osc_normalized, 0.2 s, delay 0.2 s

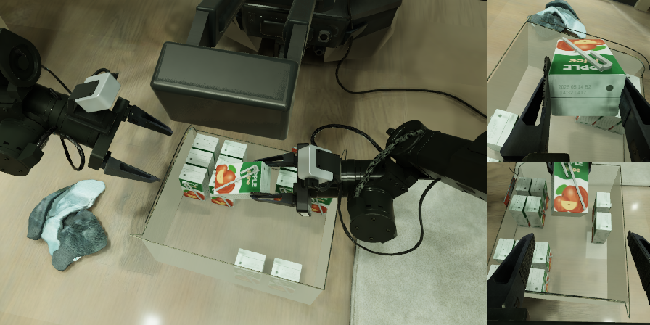R 288 -152 293, -2 90 -43, 100 3 1, 80. L 272 6 239, 8 -96 -27, -96 -15 23, 50. Camera 556 42 768, -50 -11 -86, -21 98 0

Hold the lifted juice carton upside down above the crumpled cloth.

[-0.007, 0.066, -0.033, 0.000, 0.000, 0.000, -0.58, 0.007, -0.015, 0.019, -0.128, -0.094, -0.025, 0.31]
